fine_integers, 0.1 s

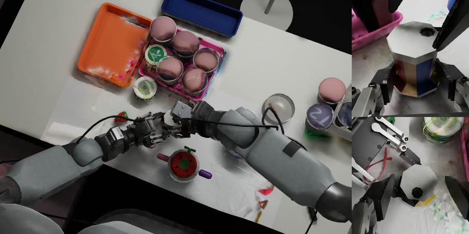R 373 141 81, 8 55 -83, 99 -14 0, 64. L 369 145 19, 65 -56 -52, -65 -76 1, 47. Camera 141 41 1317, 19 7 -98, 36 -93 0
37300,14054,8092,-20237,-17670,-6201,6418,36883,14503,1932,23262,-8526,13001,4666

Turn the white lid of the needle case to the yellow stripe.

37295,14128,8178,-20255,-17590,-6233,6462,36853,14493,1934,23265,-8507,13003,210
